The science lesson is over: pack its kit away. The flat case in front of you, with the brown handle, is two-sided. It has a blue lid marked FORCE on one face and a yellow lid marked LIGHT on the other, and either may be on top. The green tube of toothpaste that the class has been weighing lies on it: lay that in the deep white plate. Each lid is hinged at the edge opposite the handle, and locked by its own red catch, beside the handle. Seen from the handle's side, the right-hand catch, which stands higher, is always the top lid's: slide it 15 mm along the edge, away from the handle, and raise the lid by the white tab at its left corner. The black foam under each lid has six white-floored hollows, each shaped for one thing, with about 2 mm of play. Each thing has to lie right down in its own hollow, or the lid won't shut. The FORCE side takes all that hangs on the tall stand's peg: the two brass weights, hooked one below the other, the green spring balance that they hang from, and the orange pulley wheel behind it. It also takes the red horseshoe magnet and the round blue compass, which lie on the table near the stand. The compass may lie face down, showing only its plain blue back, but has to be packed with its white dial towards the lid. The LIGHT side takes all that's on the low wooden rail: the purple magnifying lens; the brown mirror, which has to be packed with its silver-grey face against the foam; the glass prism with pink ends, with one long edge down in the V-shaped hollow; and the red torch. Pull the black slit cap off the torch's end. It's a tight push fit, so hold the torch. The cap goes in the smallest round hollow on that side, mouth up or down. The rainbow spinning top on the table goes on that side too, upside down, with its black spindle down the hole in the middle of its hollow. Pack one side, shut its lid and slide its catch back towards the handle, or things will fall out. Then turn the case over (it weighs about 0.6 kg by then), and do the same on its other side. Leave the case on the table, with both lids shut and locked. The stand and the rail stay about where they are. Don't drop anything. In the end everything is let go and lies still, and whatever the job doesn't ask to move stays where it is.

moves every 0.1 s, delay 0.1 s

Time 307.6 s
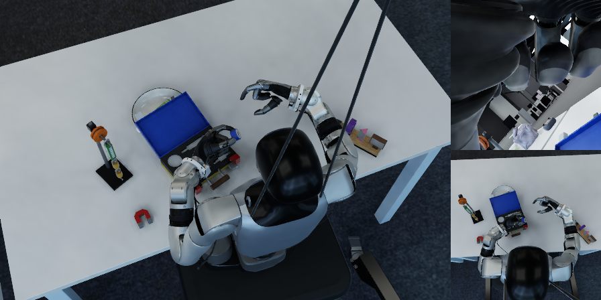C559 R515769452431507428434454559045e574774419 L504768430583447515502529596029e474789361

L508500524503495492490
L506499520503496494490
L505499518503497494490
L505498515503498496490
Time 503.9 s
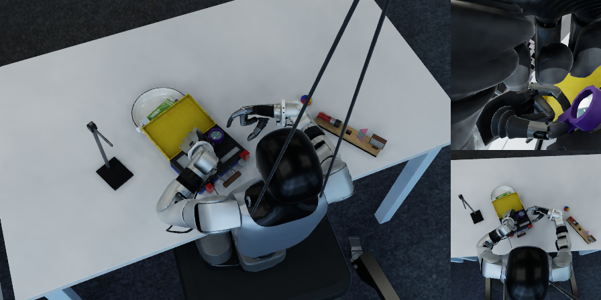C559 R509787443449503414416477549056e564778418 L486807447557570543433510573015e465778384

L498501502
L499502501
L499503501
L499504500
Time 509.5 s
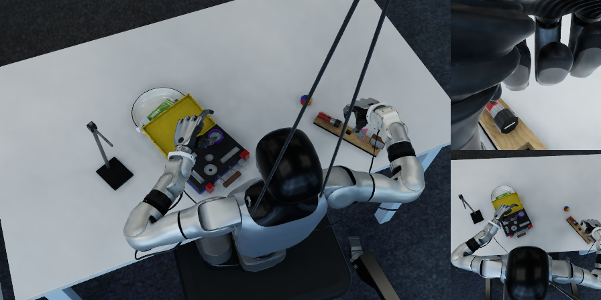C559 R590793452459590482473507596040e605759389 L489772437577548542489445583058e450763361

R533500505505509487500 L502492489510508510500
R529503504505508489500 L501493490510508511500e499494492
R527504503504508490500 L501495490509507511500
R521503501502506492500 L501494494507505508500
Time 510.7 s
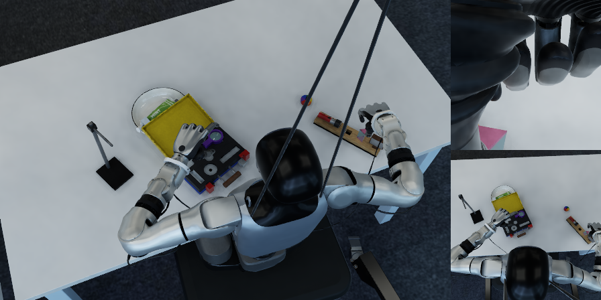C559 R600799454472596493485503599040e605761387 L490773428569563536520436574058e448756356

R508500499500502497500 L500495499503502501500
R508498500500501497500 L500494500503501500500
R508498500500502497500 L499494501
R508498500500502497500 L499494501
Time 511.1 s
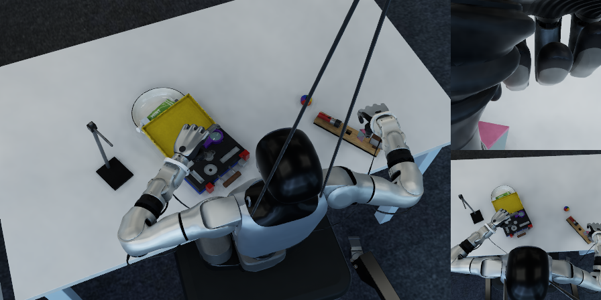C559 R600800454472596493485503599040e605761387 L490773428569564535523436573058e448756356

R509498499500502497500 L499494501
R507498499 L499496501
R505498500 L500498501
R502499500
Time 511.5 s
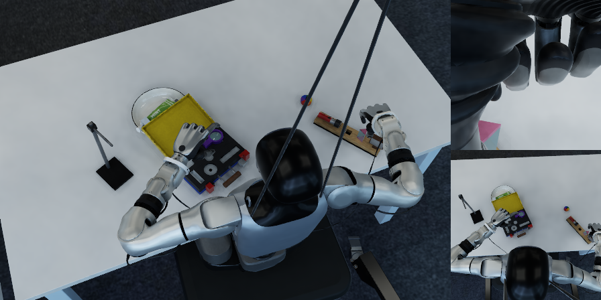C559 R602800454474596493486503599040e605761386 L490772428569563536523435572058e448756356

hold
hold
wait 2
R499505502500498500500
R499509503500497500500
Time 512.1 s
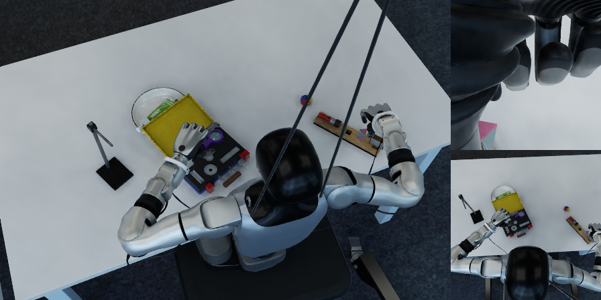C559 R602800454475597493487503599040e605761387 L490772428569563536522434572059e448756356

R499510502500497500500
R498511499
R497510499
R497510500
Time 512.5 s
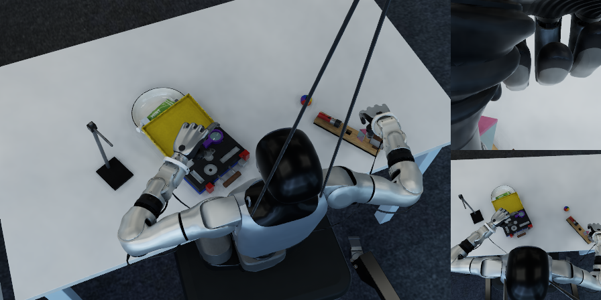C559 R602802454476597493484503599040e605761387 L490772428569563536523434572059e448756356

R497509500
R497510500
R497509499
R498506500
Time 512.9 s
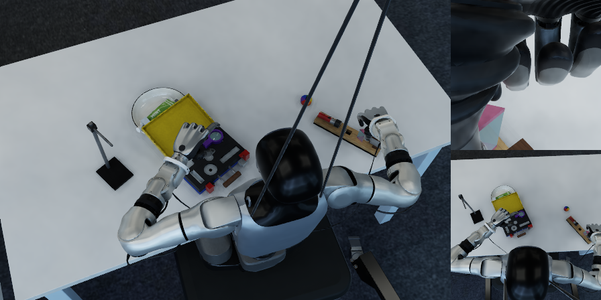C559 R601805454476597493484503599040e604763387 L490772428569563536523434572059e448756356

R498504500
R498503500
R498502500
R498501500
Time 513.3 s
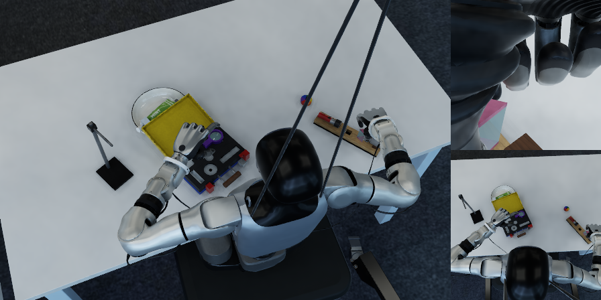C559 R601806454476597493484503599040e604763388 L490772428569563536523434572059e448756356

R498501500
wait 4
R500500500500499500481
R500500500500499500481
R500501500500500500492
hold
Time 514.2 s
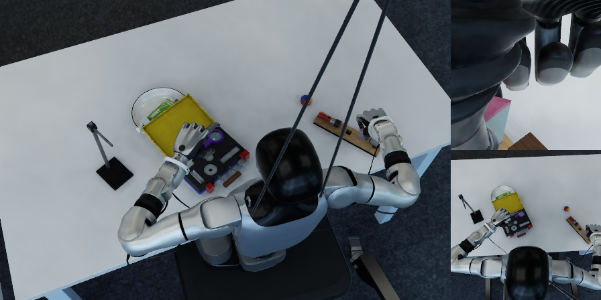C559 R601806454475597493483503599021e604763388 L490772428569563536523434572059e448756356

hold
hold
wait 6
R500500500500500500492
R500500500500500500492
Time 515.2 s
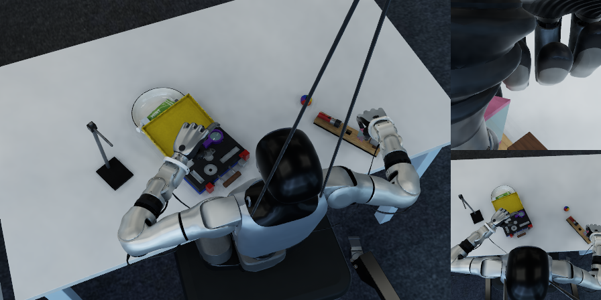C559 R601806454475597493484503599020e604763388 L490772428569563536523434572059e448756356

hold
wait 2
R500500500500500500490
hold
hold
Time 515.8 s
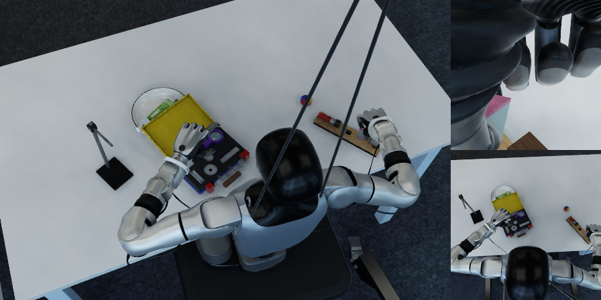C559 R601806454475597493484503599019e604763388 L490772428569563536523434572059e448756356

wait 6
R500494500 L504504502
R500488500 L509509505
R497481500500499501490 L513513506
R493476500500498502490 L513515506
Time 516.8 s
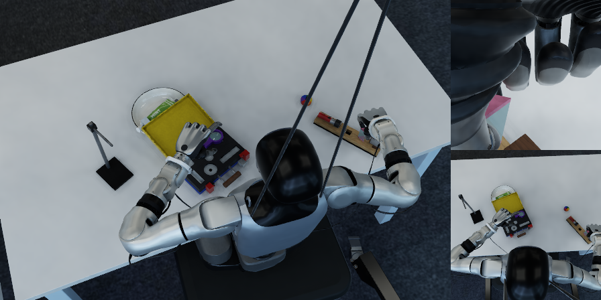C559 R601805454476597492484504599019e604762387 L492773429569562537522434571059e449759357

R480478498497495504490 L508510504
R467482495495493505490 L504506501
R467487495494493505490 L500503500
R465489494494493506490
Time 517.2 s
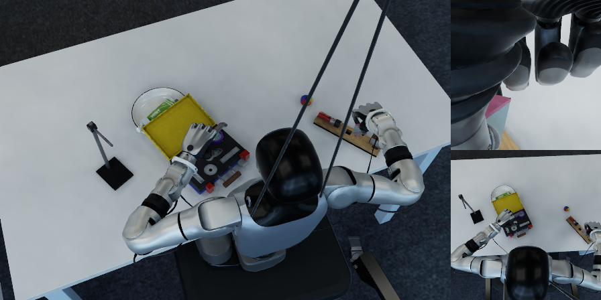C559 R594798453473595487478507597019e605760388 L495776431569563536523434572059e450762359

R463491493493492506490
R458493491492491507490
R472496493494493504490
R473497492493494504490
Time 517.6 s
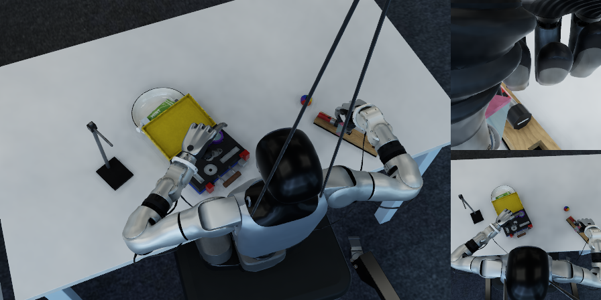C559 R582795452468592478468512594019e604759391 L495776431569563536523434572059e450763359

R469495491493493505490
R460492491492491506490
R473497492493494504490
R473498491493494504490
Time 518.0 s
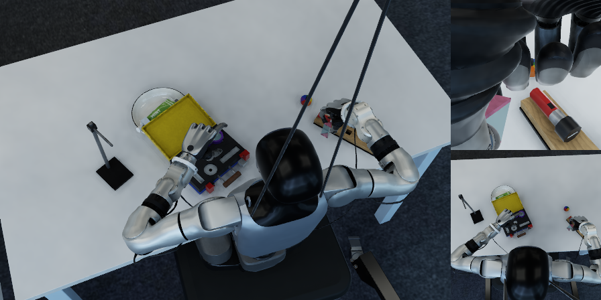C559 R571792450465589469459516590019e603760395 L495776431569563536523434572059e450763359

R469497490492493505490
R459494490491491506490
R473498492493494504490
R474500491492494504490
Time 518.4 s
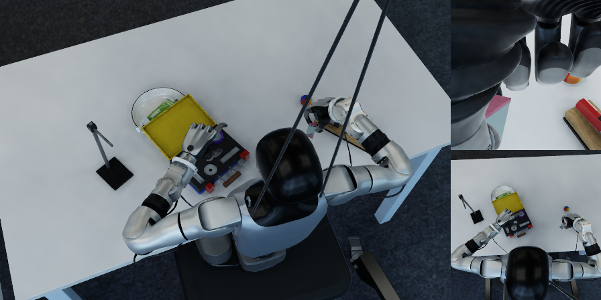C559 R560790448464584460451519585019e601761401 L495776431569563536523434572059e450763359

R469498490492493505490
R459493490491491506490
R474498491493494503490
R474498491493494503490
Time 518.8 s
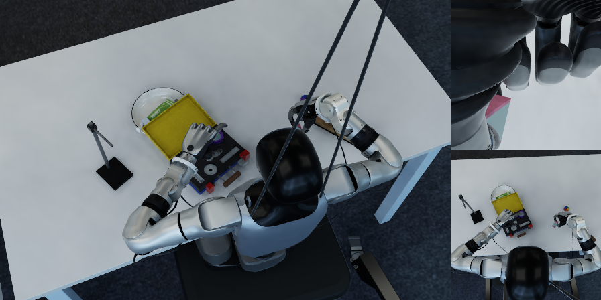C559 R548788446462578451443522579019e596763407 L495776431569563536523434572059e450763359

R470497491492493504490
R459493491491491506490
R475498493493494503490
R475498493493494503490
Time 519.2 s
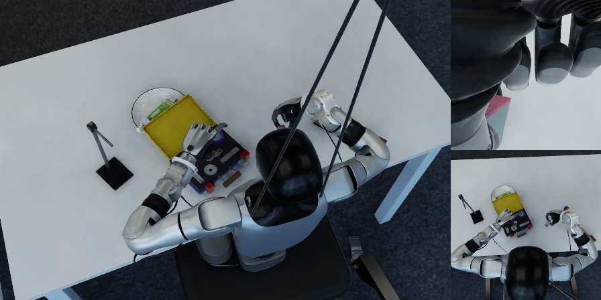C559 R537786443463572442435524572019e590765414 L495776431569563536523434572059e450763359

R470496492493493504490
R460493491492491506490
R474497494494494503490
R474497494493494503490
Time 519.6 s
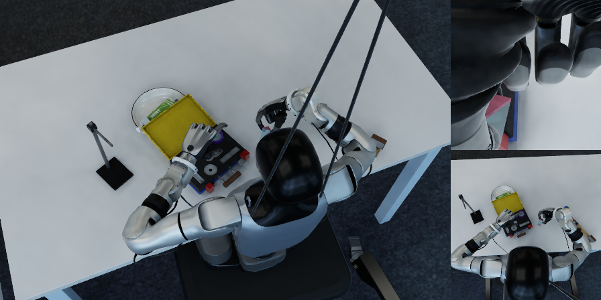C559 R527784441464566434428526565019e583767419 L495776431569563536523434572059e450763359

R469495493493493504490
R462493491492491506490
R475496495494494503490
R479496495495495502490
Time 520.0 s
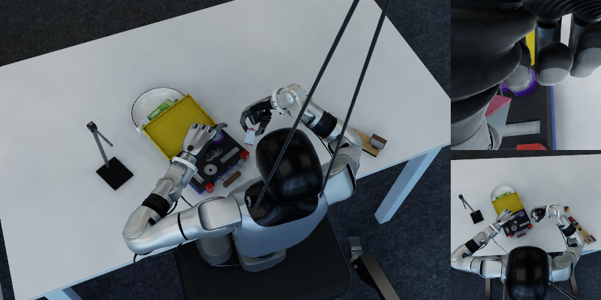C559 R516782439466558426422526557019e575767423 L495776431569563536523434572059e450763359

R480495495496495503490
R479495494497494503490
R482496496497495503490
R485496497498496502490
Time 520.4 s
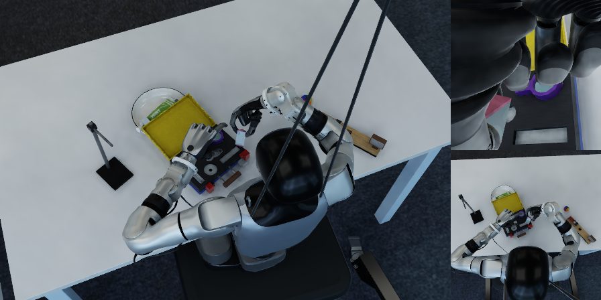C559 R510782438468553422419527552019e569767425 L495776431569563536523434572059e450763359

R487496497499496502490
R489496497499496502490
R489495496499496502490
R489495496499497502490
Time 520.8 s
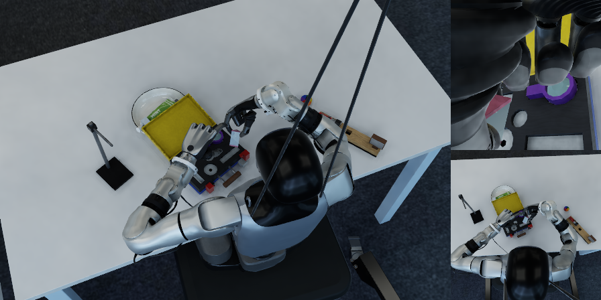C559 R506781437469551420417527549019e566767425 L495776431569563536523434572059e450763359

R489495496499497502490
R492496497500497501490
R494497498
R496497498
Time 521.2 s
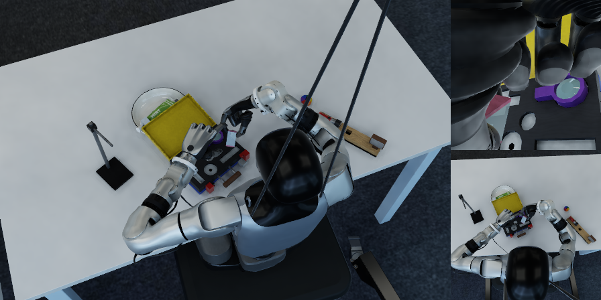C559 R504781437470549418416527547019e564767426 L495776431569563536523434572059e450763359

R496497498
R496496498
R496496498
R498497498
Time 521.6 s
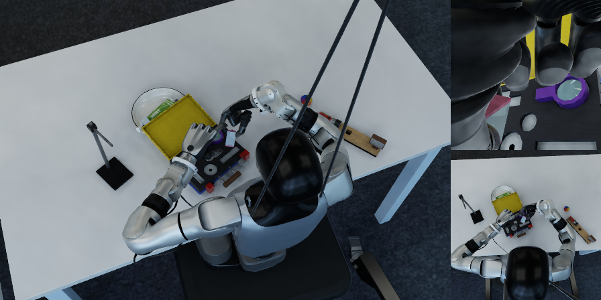C559 R503780437470549418416526547019e564766426 L495776431569563536523434572059e450763359

R499499499
hold
hold
hold
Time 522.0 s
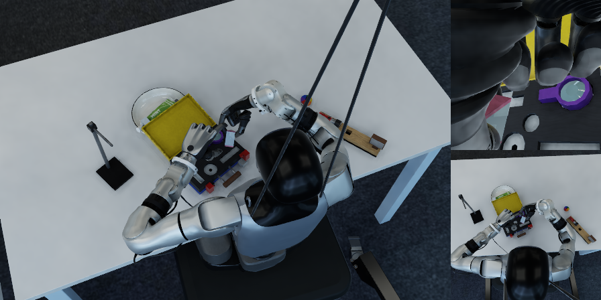C559 R503780437471550418415526546019e564766426 L495776431569563536523434572059e450763359

hold
L504504503498499500500
L508507505497498500500
L508507505497499500500
L507506504
L506506503499500501500
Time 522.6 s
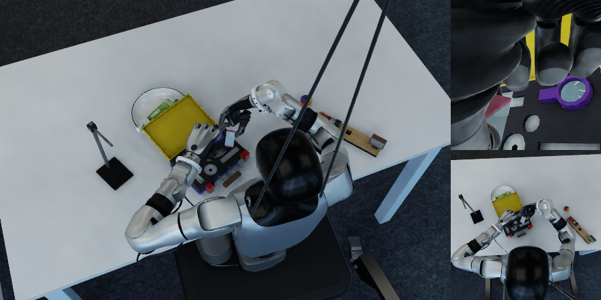C559 R503780437471550418415526546019e563766426 L497778432569564535521436574059e451765361

L505506504
L502504503
L503504503
L504505503
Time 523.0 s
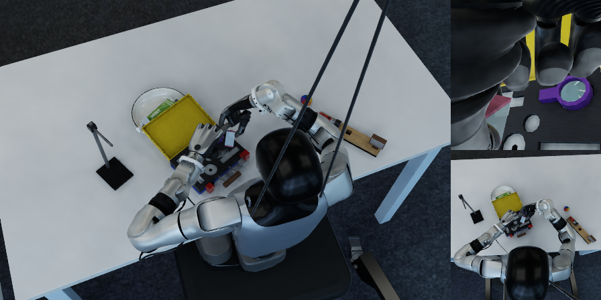C559 R503780437471550418415526546019e563766426 L499780433569564534521437575059e451767362

L505506504
L503504503
L501502502
L500500501500500501460
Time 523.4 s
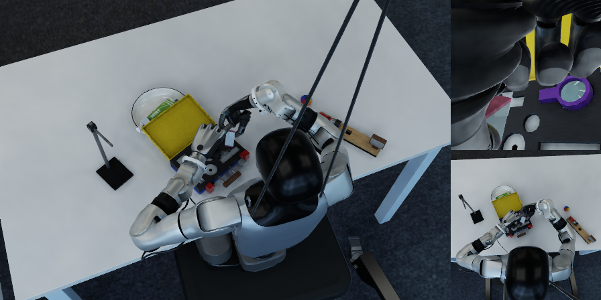C559 R503780437471550418415526546019e563766426 L500781433569564534521437575059e452769363

L500500501500500501460
L500500501500500501460
L500500500500500501460
L500500500500500501460
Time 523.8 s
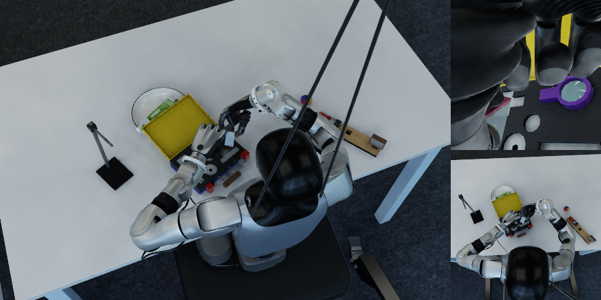C559 R503780437471550418415526546019e563766426 L500781434569564535521437575043e452769363

hold
hold
hold
hold
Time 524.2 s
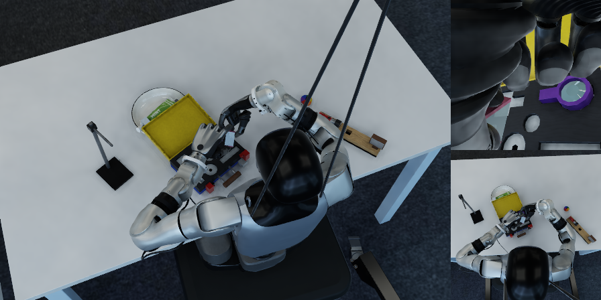C559 R503780437471550418415526546019e563766426 L500781434568564535521437575043e452769363

R500500499500500500520
R500500500500500500520
R500500499500500500514
hold
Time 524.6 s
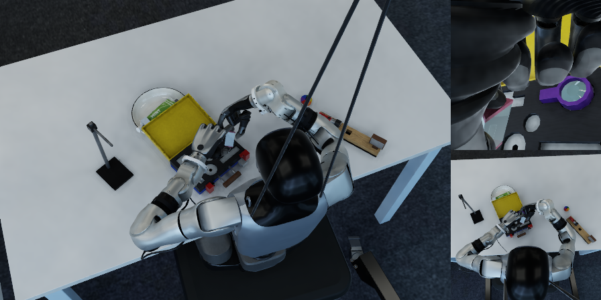C559 R503780436471550418415526546031e563766426 L500782434568565534522438575043e452769364

hold
hold
hold
hold
